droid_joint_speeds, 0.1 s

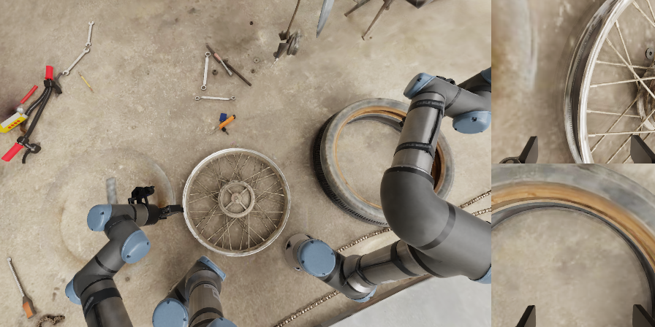R joints -141 -112 -78 -80 96 -47, 327 -825 224, 9 7 -99, -7 -99 -7, 88. L joints -62 -73 -135 -76 70 36, 332 182 114, -4 -42 -91, -8 -90 42, 87. Camera 163 -61 1051, 27 -10 -96, -35 -94 0

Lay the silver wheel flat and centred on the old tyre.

[0.28, 0.36, -0.42, 0.04, 0.15, 0.25, 0.00, 0.00, 0.00, 0.00, 0.00, 0.00, 0.00, 0.00]
